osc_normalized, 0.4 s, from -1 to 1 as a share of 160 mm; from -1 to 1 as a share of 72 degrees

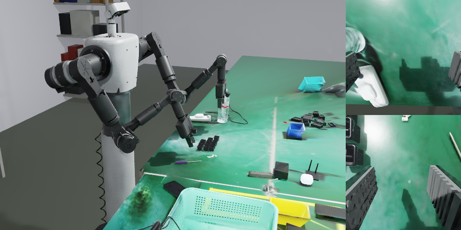R 431 24 72, 38 5 -92, 9 -100 -2, 44. L 488 440 169, 3 1 -100, 3 -100 -1, 80. Camera 950 -1675 877, -32 88 -34, 94 35 0

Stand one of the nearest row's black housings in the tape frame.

[-0.065, 0.441, -0.039, 0.007, -0.044, 0.013, -0.06, 0.000, 0.000, 0.000, 0.000, 0.000, 0.000, -1.00]
